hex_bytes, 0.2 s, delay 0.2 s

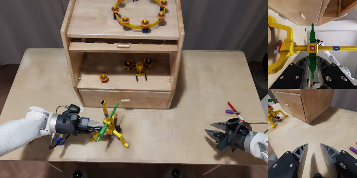R 302 786 296, -51 67 54, 76 6 64, 35. L -119 730 275, 100 1 -7, 1 -100 1, 20. Camera 861, 0 85 52, 100 0 0

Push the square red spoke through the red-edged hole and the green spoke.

7AA8D57A17BE7AE82A961800800800800800800FFF
